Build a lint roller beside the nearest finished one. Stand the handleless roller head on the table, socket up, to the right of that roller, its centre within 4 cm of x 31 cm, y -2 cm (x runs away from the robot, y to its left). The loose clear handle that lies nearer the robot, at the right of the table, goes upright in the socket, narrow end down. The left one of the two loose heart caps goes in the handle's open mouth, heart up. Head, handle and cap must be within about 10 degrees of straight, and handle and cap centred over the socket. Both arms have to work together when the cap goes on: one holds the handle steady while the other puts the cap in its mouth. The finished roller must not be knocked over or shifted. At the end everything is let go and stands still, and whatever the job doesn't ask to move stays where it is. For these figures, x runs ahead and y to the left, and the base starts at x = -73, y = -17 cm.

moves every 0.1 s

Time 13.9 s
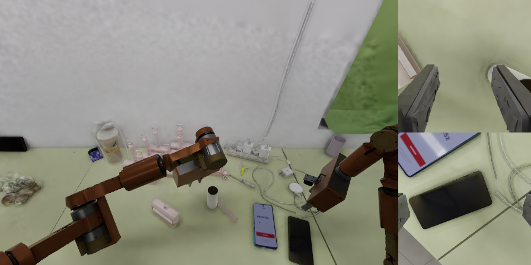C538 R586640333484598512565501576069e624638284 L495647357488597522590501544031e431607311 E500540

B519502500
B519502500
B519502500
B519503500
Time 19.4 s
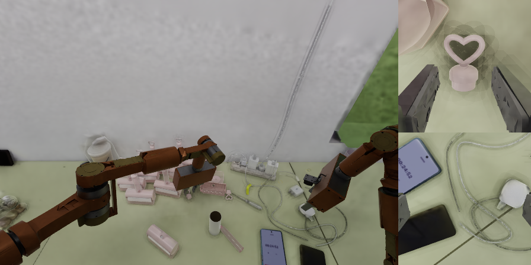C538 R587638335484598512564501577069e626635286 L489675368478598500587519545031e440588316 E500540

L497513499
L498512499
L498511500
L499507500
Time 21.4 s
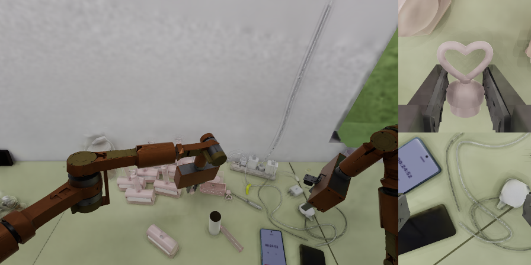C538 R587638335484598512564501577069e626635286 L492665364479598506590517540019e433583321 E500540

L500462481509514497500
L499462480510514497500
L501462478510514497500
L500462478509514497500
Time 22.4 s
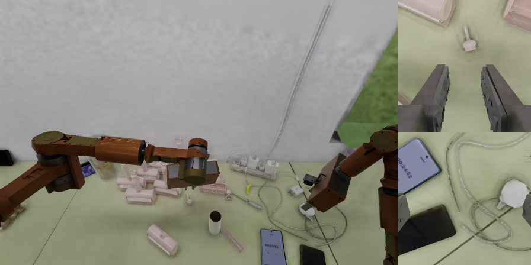C538 R587638335484598512564501577069e626635286 L492646353487596527598508519018e416576328 E500540

L499512503497496498500
L499513503497495497500
L499513504497496497500
L499513504497496497500
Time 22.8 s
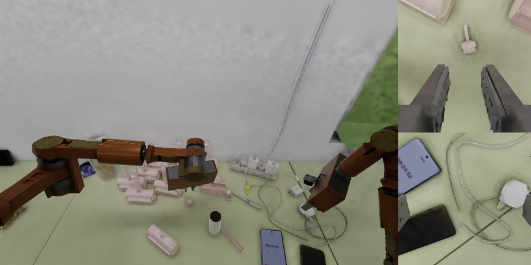C538 R587638335484598512564501577069e626635286 L491651355489597522597505525018e415579328 E500540

L499509502498497498500
L499509502497497499514
L499512503497496498507
L499513503497495497500
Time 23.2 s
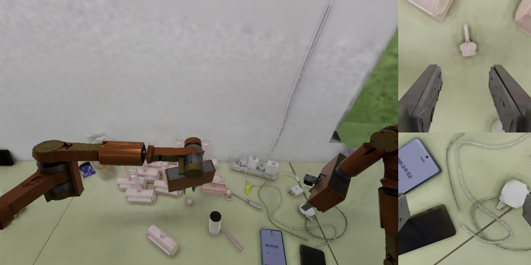C538 R587638335484598512564501577069e626635286 L490656356491598518595503530027e414581327 E500540

L498514503496495498500
L499514503496496498500
L500509502498498498500
L499508502499498498507
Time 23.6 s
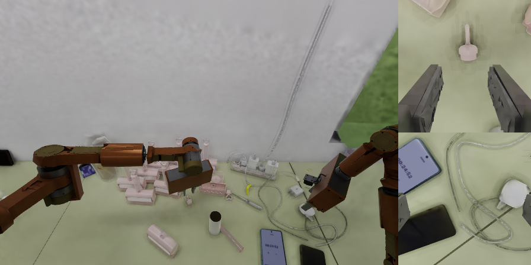C538 R587638335484598512564501577069e626635286 L490661358493599513593502536029e413584326 E500540

L499510502498497499507
L499510502498497499500
L500509502498498498500
L500509501498498499500
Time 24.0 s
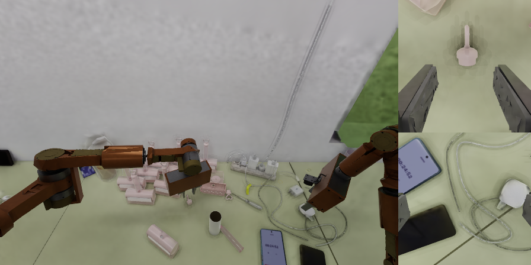C538 R587638335484598512564501577069e626635286 L489665359495599510592501540033e413586326 E500540

L499508502499498499500
L500507501499498499500
L500504500
L500503500
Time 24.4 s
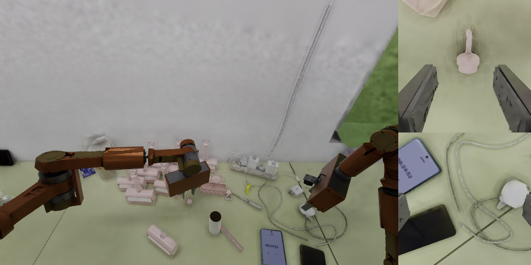C538 R587638335484598512564501577069e626635286 L489667359495600509591501542033e413588325 E500540

L500505500
L500506500
L500505500
L500504500
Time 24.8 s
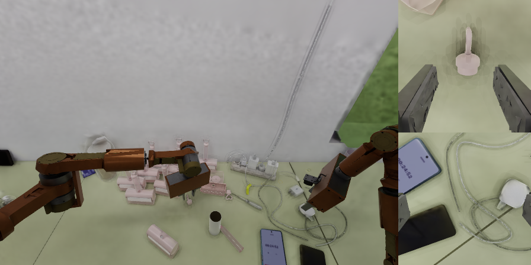C538 R587638335484598512564501577069e626635286 L489669359496600508591500542033e413589325 E500540

L500503500
L500503500
L500503500
L500503500
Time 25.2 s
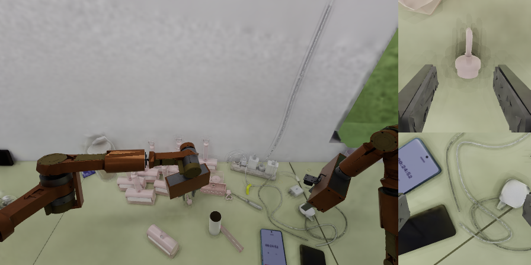C538 R587638335484598512564501577069e626635286 L489671359496600508591500542033e413589324 E500540

L500503500
L500502500
L500502500
L500502500
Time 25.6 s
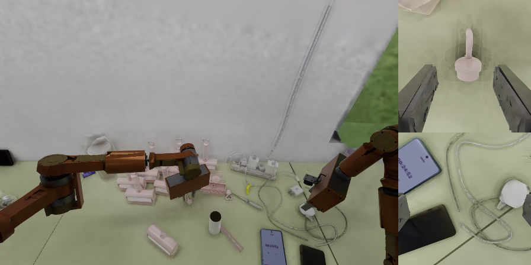C538 R587638335484598512564501577069e626635286 L489672359496600508591500542033e414590324 E500540

L500502500
L500502501
L500503500
L501502500
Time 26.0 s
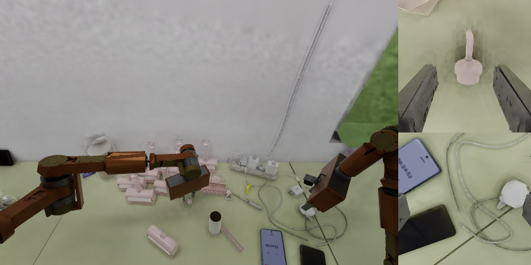C538 R587638335484598512564501577069e626635286 L489673360496600508591500542033e414590324 E500540

L500502500
L500502500
hold
hold
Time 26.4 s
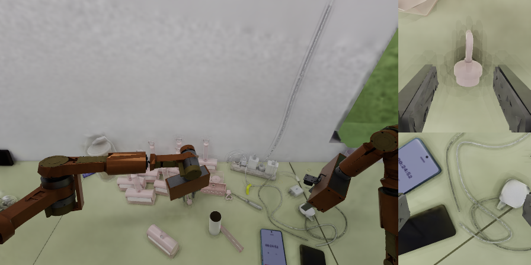C538 R587638335484598512564501577069e626635286 L489673360496600508591500542033e414590324 E500540

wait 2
L500503500
L501506500
L501507500
L501506500
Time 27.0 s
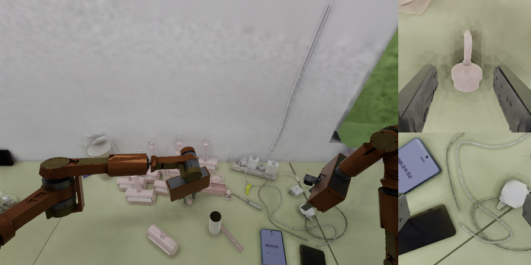C538 R587638335484598512564501577069e626635286 L489676360496600508591500542033e415591323 E500540

L500505500
L500505500
L501504500
L501503500
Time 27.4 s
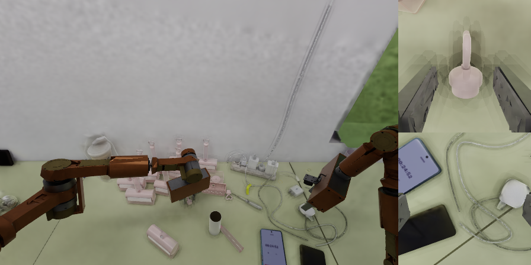C538 R587638335484598512564501577069e626635286 L490677360496600508591500542033e415592323 E500540

L500503500
L500503500
L500503500
L500503501
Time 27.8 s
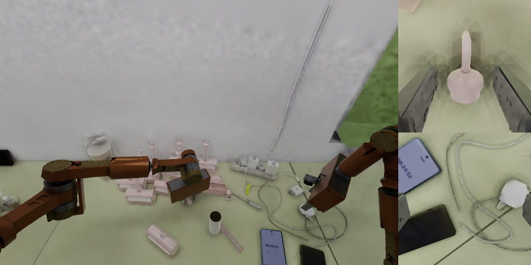C538 R587638335484598512564501577069e626635286 L490679360496600508591500542033e416593322 E500540

L500502500
L500502500
L500503500
L500503500
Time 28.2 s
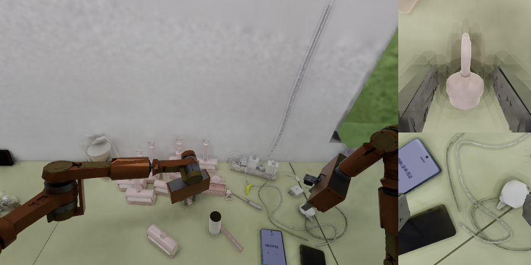C538 R587638335484598512564501577069e626635286 L490680360496600508591500542033e416593322 E500540

L500502500
L500502500
L500502500
L500503500
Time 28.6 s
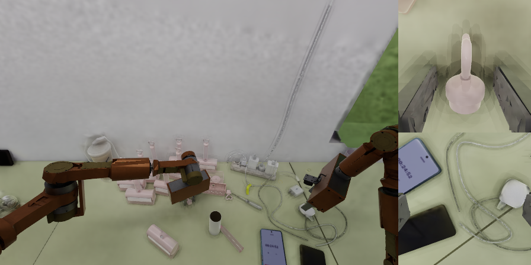C538 R587638335484598512564501577069e626635286 L490681360496600508591500542033e416594322 E500540

L500503500
hold
hold
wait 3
L500500500500500500495
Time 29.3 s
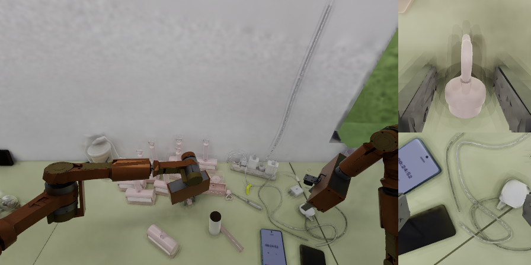C538 R587638335484598512564501577069e626635286 L490681360496600508591500542032e416594322 E500540

L500500500500500500495
L500500500500500500495
L500500500500500500495
L501500500500500500495
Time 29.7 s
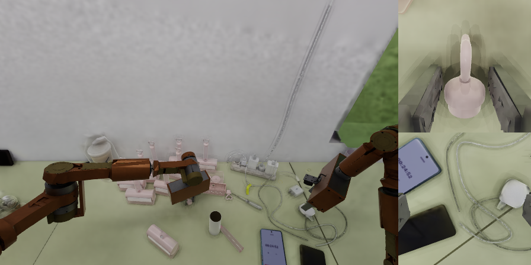C538 R587638335484598512564501577069e626635286 L490681360496600508591500542025e416594322 E500540

L500500500500500500495
L500500500500500500495
L500500500500500500495
L500500500500500500495
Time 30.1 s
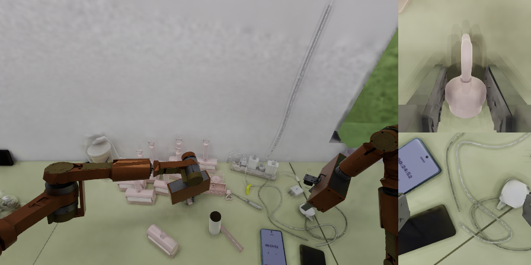C538 R587638335484598512564501577069e626635286 L490681360496600508591500542021e416594322 E500540

L500500500500500500495
L500500500500500500495
L500500500500500500507
L501482498
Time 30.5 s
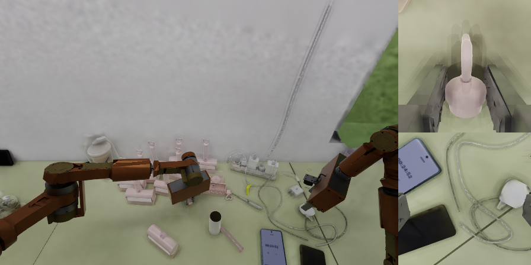C538 R587638335484598512564501577069e626635286 L490680360496600508591501542020e416593322 E500540

L501464496
L501460492
L501461488
L501463484
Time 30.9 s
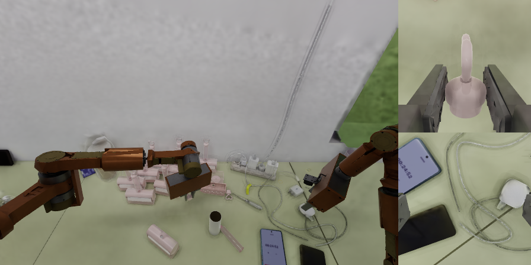C538 R587638335484598512564501577069e626635286 L490664355496600508591501542020e413587325 E500540

L500463481
L499479490
L500495499
hold
